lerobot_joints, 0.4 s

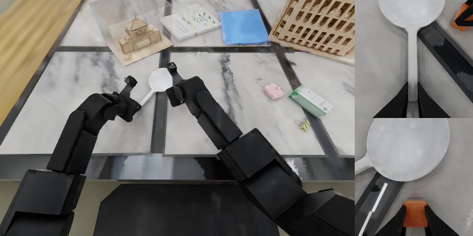R joints -25 -3 34 -77 -10 -5 65, 609 36 20, 49 27 -83, 48 -88 0, 22. L joints 10 -19 -8 92 24 -26 -59, 560 183 18, 53 -37 -76, -57 -82 -1, 13. Torso joints 269. Base. Camera 220 25 515, 50 1 -86, 1 -100 -1
{"right_j1.pos": -24.7, "right_j2.pos": -3.0, "right_j3.pos": 33.9, "right_j4.pos": -76.9, "right_j5.pos": -10.2, "right_j6.pos": -5.2, "right_j7.pos": 65.0, "right_grip.pos": 22, "left_j1.pos": 9.6, "left_j2.pos": -18.8, "left_j3.pos": -8.4, "left_j4.pos": 91.6, "left_j5.pos": 23.7, "left_j6.pos": -26.2, "left_j7.pos": -58.7, "left_grip.pos": 13, "t1.pos": 268.8, "forward.pos": 0.0, "left.pos": 0.0, "turn_left.pos": 0.0}

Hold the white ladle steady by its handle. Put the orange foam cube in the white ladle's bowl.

{"right_j1.pos": -25.0, "right_j2.pos": -3.0, "right_j3.pos": 33.8, "right_j4.pos": -78.0, "right_j5.pos": -10.1, "right_j6.pos": -5.3, "right_j7.pos": 66.6, "right_grip.pos": 19, "left_j1.pos": 9.6, "left_j2.pos": -18.8, "left_j3.pos": -8.4, "left_j4.pos": 91.6, "left_j5.pos": 23.7, "left_j6.pos": -26.2, "left_j7.pos": -58.7, "left_grip.pos": 10, "t1.pos": 268.8, "forward.pos": -0.1, "left.pos": -0.2, "turn_left.pos": 0.0}
